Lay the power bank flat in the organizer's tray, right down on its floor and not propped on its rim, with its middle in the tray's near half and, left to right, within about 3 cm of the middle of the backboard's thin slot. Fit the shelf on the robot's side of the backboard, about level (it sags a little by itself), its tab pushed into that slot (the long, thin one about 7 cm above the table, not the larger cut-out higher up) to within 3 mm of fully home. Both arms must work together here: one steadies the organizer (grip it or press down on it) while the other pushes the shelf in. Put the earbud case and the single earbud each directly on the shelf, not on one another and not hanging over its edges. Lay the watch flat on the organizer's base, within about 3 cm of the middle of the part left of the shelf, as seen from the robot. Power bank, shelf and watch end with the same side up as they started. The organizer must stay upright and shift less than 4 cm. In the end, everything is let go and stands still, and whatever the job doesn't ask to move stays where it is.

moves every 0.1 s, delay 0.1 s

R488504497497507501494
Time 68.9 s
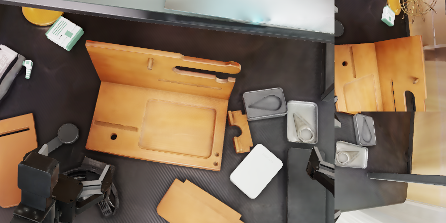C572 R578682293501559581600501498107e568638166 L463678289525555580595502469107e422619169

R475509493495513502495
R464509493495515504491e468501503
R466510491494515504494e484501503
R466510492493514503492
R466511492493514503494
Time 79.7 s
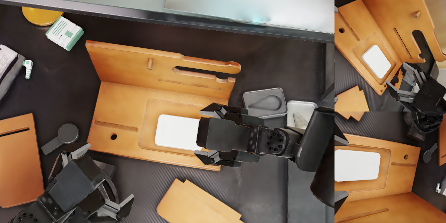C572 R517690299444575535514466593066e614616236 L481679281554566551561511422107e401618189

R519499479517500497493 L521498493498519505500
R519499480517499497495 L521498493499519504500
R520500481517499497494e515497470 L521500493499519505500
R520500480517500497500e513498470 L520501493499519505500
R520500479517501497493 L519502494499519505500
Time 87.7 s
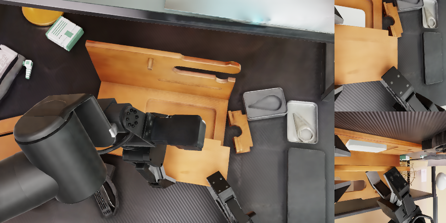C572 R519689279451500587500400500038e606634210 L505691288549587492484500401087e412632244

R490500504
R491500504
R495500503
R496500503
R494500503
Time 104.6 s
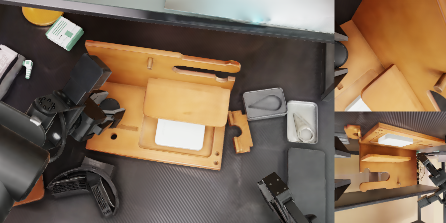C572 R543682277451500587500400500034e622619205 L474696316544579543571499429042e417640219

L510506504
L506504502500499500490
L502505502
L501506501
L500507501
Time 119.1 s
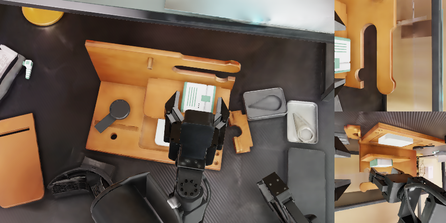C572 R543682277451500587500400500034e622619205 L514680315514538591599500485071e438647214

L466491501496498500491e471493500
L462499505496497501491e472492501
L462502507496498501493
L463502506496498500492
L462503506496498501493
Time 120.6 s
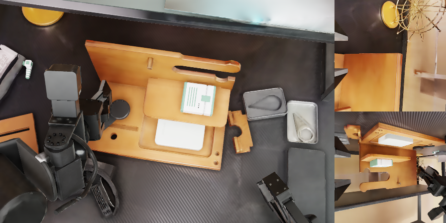C572 R543682277451500587500400500034e622619205 L462683322505560580600498495041e410635211

L464510512495497501493
L464510514496497501493
L465509515496498501495
L465509515496498501492
L465509515496498501493
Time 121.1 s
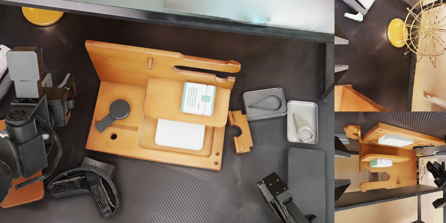C572 R543682277451500587500400500034e622619205 L445689328502567574600498498032e405632215

L468509513496498501500
L478504509498498501500e500500506
L482503508498498501494e501501505
L484504508498499500494
L483503508498499500495
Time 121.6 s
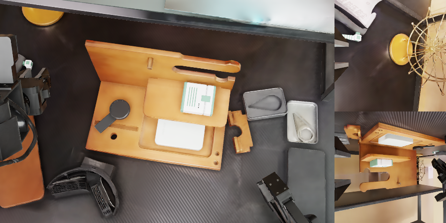C572 R543682277451500587500400500034e622619205 L433693332500572570600500501023e403630219

L486502506
L489502506
L491502505499499500500
L491501504
L492500504
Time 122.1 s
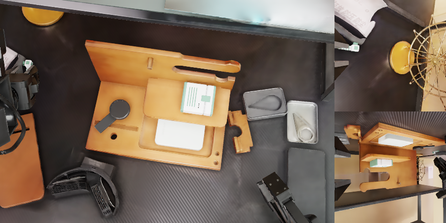C572 R543682277451500587500400500034e622619205 L428695334499573568600499502020e402629221

L492501504499499501500
L492500505
L495499504
L498499501
hold
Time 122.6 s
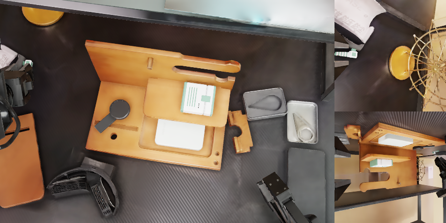C572 R543682277451500587500400500034e622619205 L425696335498574567600500503020e402629223

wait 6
L500507508500504500500
L499515516499507500500
L497517512499504500500
L499514506
L501515501
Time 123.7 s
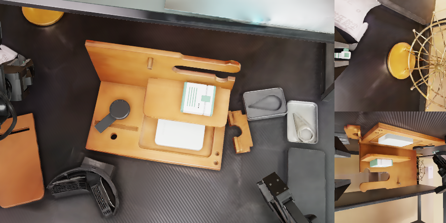C572 R543682277451500587500400500034e622619205 L424700339502574567600500497020e402629227

L502515500
L501509499500500500480
L501504499500500500480
L500501500500500500489
L501501500500501500493
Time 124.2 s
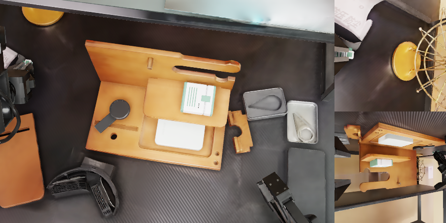C572 R543682277451500587500400500034e622619205 L424704340502574567600500497007e404630228

L501501500500501500493
L500501500500500500493
L501490499
L502478497
L508469491
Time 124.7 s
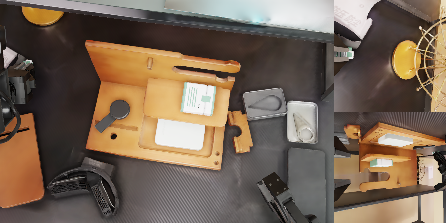C572 R543682277451500587500400500034e622619205 L425702339503575566600499497007e403630227

L515468484
L512482488
L504494496
hold
hold
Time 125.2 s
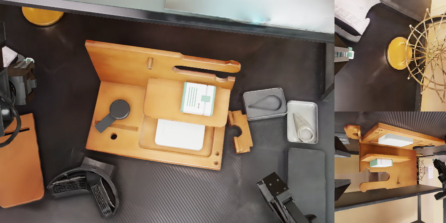C572 R543682277451500587500400500034e622619205 L429693335503574567600499497007e400628223

hold
L513497493501501500493
L527494487501503500493
L532494485501503500493
L532495485501503500493
L534495484501504499493
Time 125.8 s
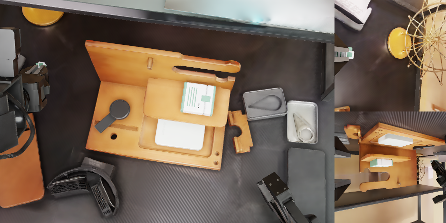C572 R543682277451500587500400500034e622619205 L440690330504573568600500494007e402629220

L532495484501503499493
L533495485501503500493
L535495485500504500493
L534495486501504499493
L534493490502503499493
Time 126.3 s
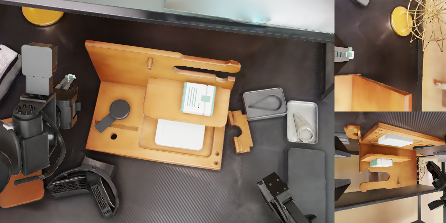C572 R543682277451500587500400500034e622619205 L454688324507572569599501488007e405632218

L536493490501503499493
L536493491501503499493
L535492493501503499493e518512501
L537493493501504499493
L536492495502503499493
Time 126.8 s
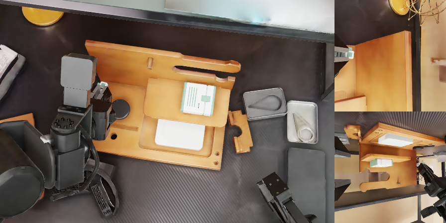C572 R543682277451500587500400500034e622619205 L472685318512571569599500483007e413637218

L536492495502503500493
L538492495501503499493
L536492496501503499493
L521495498
L518499500501502499493
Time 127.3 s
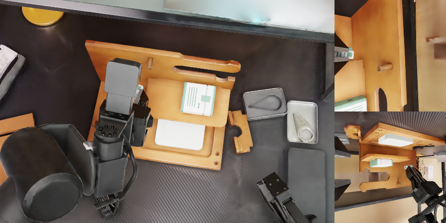C572 R543682277451500587500400500034e622619205 L487682316514570570598501479007e420641220

L519501500
L520502499501502500493
L516502500
L511501500
L507503501
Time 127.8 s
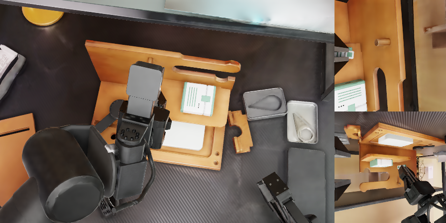C572 R543682277451500587500400500034e622619205 L495683316516569571597501477007e425643222

L504506502
L504507502
L504506502
L504506502
L504506502
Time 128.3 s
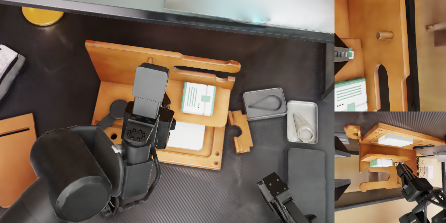C572 R543682277451500587500400500034e622619205 L496685317516569571597501477007e426644222

L503503501
L502500501
hold
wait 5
L501500500500500500515
L500500500500500500515
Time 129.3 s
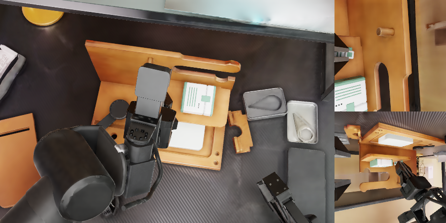C572 R543682277451500587500400500034e622619205 L497686317516569571597501477008e427644223

L500500500500500500512
hold
hold
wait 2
L499487497
L498475494
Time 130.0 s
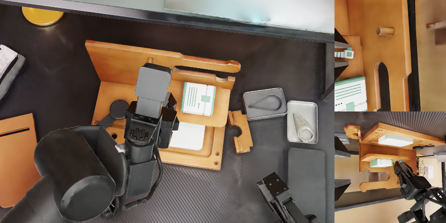C572 R543682277451500587500400500034e622619205 L497686317516569571597501477021e426644222

L491467485
L483469474
L482479475
L487488482
L490493486
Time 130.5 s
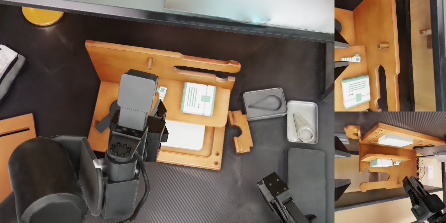C572 R543682277451500587500400500034e622619205 L491672307516569571597501477021e421642216

L492494489
L493495491
L495496493
L495497493
L495497493
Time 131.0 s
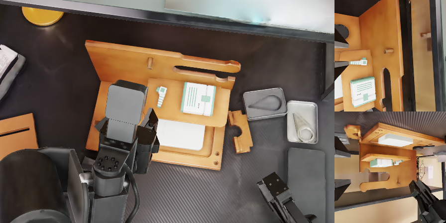C572 R543682277451500587500400500034e622619205 L489670303516569571597501477021e418640213

L495497494
L496496494
L497498497
L499499499
hold
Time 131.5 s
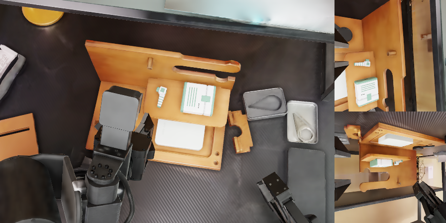C572 R543682277451500587500400500034e622619205 L487669301516569571597501477021e416639211

hold
hold
hold
hold
hold
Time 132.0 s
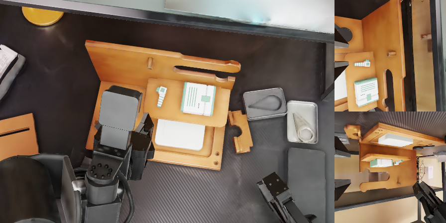C572 R543682277451500587500400500034e622619205 L487669301516569571597501477021e416639211

hold
hold
hold
hold
hold
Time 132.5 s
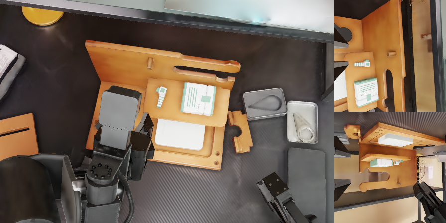C572 R543682277451500587500400500034e622619205 L487669301516569571597501477021e416639211

hold
hold
hold
hold
hold
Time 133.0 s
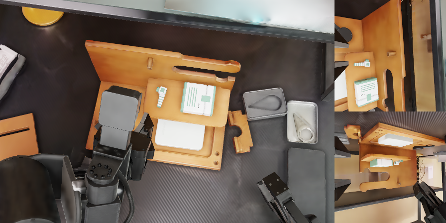C572 R543682277451500587500400500034e622619205 L487669301516569571597501477021e416639211

done
